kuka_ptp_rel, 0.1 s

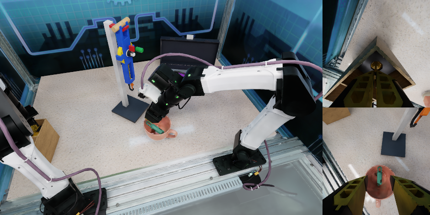R joints 54 82 60 -33 1 0, 224 -11 152, 35 45 -82, 80 -60 2, 49. L joints 26 99 78 -69 0 -8, 282 441 119, 1 1 -100, 55 -83 -1, 4. Camera -225 73 694, 64 -17 -75, -26 -96 0

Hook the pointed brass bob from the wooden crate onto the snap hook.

R: PTP_REL {A1 0.47, A2 0.21, A3 -0.98, A4 3.99, A5 -0.30, A6 -2.11}
R: GRIP(49.9)
L: PTP_REL {A1 -0.07, A2 -0.03, A3 1.73, A4 -1.79, A5 0.01, A6 -0.06}
L: GRIP(0.0)
